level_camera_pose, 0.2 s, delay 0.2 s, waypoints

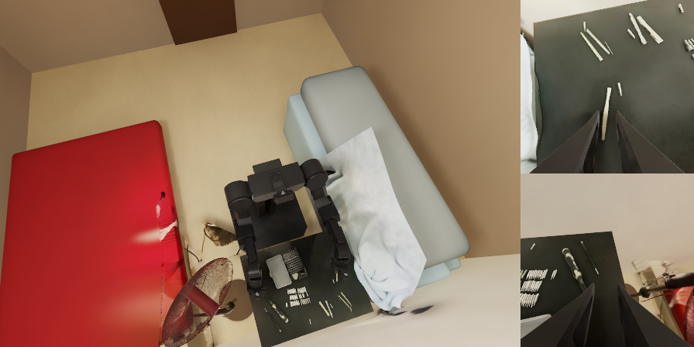R -9 1500 -115, 13 58 -80, -99 3 -14, 33. L 451 1543 21, 4 82 -58, -100 3 -3, 24. Camera 1591, 0 92 38, 100 0 0
R498875221513558420401503486033 L613886255504582442400503497024

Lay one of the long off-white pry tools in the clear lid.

L613889256504583444400503497024
